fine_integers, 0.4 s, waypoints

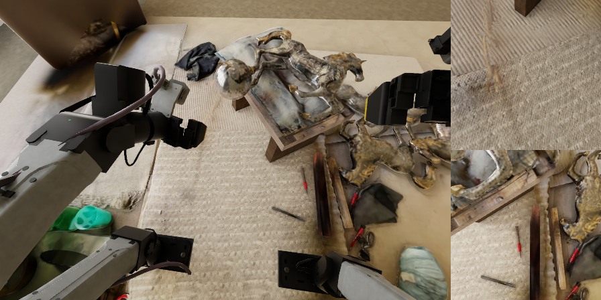R 274 -260 437, 44 1 -90, 1 -100 -1, 94. L 306 158 305, 60 -27 -75, -34 -94 7, 94. Camera 61 1 696, 42 9 -90, 12 -99 -5
27355,-26030,43709,-30499,-108,-7155,9400,30602,15831,30545,27477,-4405,10049,9400

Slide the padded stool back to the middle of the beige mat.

27359,-26031,43720,-30498,-108,-7161,9400,32035,4505,19568,23308,-8193,11652,9400
